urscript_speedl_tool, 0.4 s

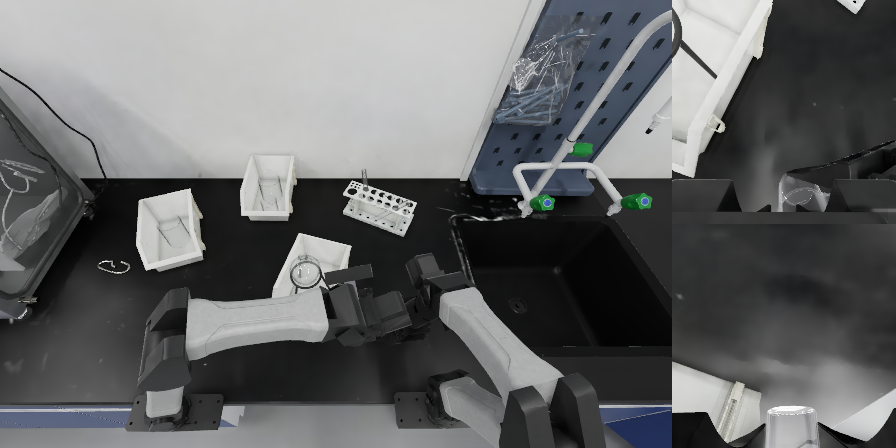R 85 727 265, -41 91 4, 22 15 -96, 40. L 62 695 253, 14 84 53, 97 -22 8, 22. Camera 812, 0 78 62, 100 0 0

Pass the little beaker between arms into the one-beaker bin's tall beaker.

speedl(in_tool([0.000, 0.000, 0.000, 0.00, 0.00, 0.00]), a=5) # right
rq_move(255) # right
speedl(in_tool([-0.001, 0.001, 0.006, 0.00, 0.00, 0.00]), a=5) # left
rq_move(180) # left
